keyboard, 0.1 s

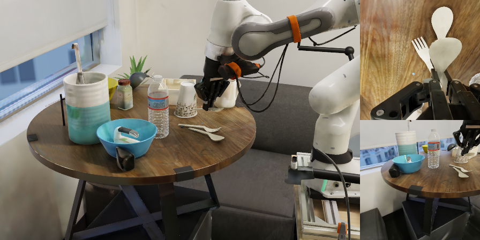R 89 497 1268, -15 98 12, -77 -3 -64, 13. Camera 590, 0 39 92, 100 0 0

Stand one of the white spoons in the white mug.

> d7 r11 w17 k3 e1 l2 x13
